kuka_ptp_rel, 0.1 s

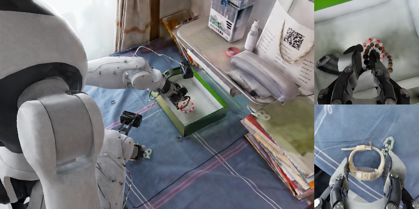R joints -103 -47 47 -129 -77 18 56, 204 -94 40, 39 31 -87, 63 -78 0, 63. L joints 70 -94 -58 -79 86 12 -45, 499 0 58, 67 -23 -70, -33 -94 0, 10. Camera -24 -572 920, 37 53 -77, 83 -56 1

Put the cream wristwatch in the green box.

R: PTP_REL {A1 -0.31, A2 0.64, A3 0.36, A4 -1.47, A5 0.08, A6 0.30, A7 0.88}
R: GRIP(22.2)
L: PTP_REL {A1 -0.18, A2 -0.13, A3 -0.03, A4 0.47, A5 -0.07, A6 -0.01, A7 0.11}
L: GRIP(0.0)
